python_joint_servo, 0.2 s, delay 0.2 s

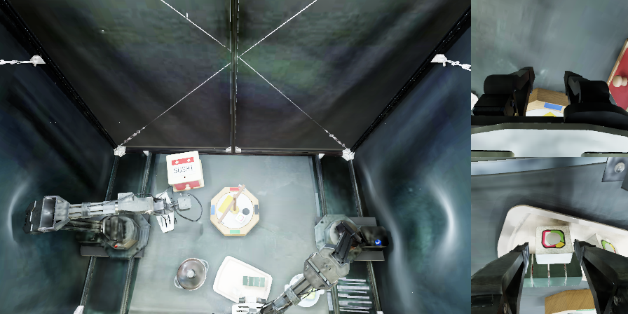R joints 39 37 -12 -14 77 -43, -244 -87 29, 31 -1 -95, 4 100 0, 50. L joints 12 -28 45 2 62 -8, 54 243 157, 6 -18 -98, 95 31 0, 35. Camera -206 -10 1247, 44 0 -90, 2 -100 1
right.servo_j([0.676, 0.640, -0.208, -0.242, 1.336, -0.752])
right.gripper.move(0.050)
left.servo_j([0.208, -0.491, 0.784, 0.030, 1.074, -0.131])
left.gripper.move(0.035)

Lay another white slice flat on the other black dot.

right.servo_j([0.675, 0.641, -0.213, -0.243, 1.345, -0.750])
right.gripper.move(0.027)
left.servo_j([0.208, -0.472, 0.796, 0.028, 1.071, -0.131])
left.gripper.move(0.034)
